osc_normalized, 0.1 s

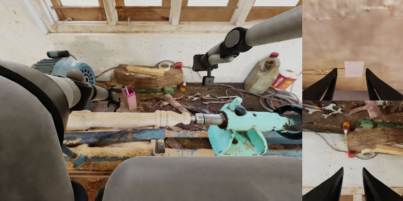R 592 -180 329, 65 5 -76, -8 100 0, 34. L 447 279 15, -12 1 -99, -3 -100 -1, 50. Base. Camera 64 59 637, 70 0 -72, 0 -100 0

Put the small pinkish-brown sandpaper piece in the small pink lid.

[0.000, 0.000, 0.000, 0.000, 0.000, 0.000, 0.21, 0.000, 0.005, -0.002, 0.000, 0.000, 0.000, -0.12, 0.000, 0.000, 0.000]
